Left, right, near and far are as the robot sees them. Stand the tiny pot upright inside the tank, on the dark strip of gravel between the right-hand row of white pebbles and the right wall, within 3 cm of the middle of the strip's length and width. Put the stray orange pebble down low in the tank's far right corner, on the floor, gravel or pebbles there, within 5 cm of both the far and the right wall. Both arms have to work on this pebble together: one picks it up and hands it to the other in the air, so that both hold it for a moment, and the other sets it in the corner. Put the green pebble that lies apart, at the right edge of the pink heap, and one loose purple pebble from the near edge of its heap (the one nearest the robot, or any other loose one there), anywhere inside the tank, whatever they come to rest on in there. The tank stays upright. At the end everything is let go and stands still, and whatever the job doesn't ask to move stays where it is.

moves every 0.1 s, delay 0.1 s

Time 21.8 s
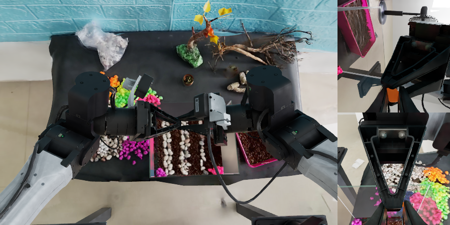C576 R505622275407536498498501600018 L507622275596527502527404504012

hold
L500499500500499499514
L500499500500499499507
hold
L498503499
R499498500 L499502499
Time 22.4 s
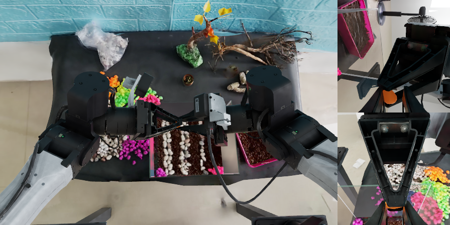C576 R505622275407536497498502600018 L507621276597526502525403503020

L499502499
R499498500 L499502498
R499498500 L499502499
R499498500 L499502498
R499498500 L499502499
L499502499
L499502499
R499498500 L499502498
L499502499
L499502499
L498502499
L499502499
L499502498
L499502498
L499502499
L499502499
L499502499
L499502499
L499502499
L499502498
L499502499
L499501499
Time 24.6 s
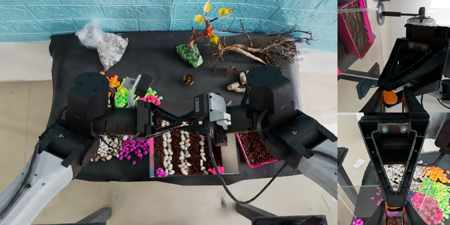C576 R505622275407536497498502600018 L507621276597525503525403503020

L499502499
L499502499
L499502499
L499502499
L499502499
L499502499499500501511
L499502499499500501511
L499502499499500501507
R502501501 L499502499
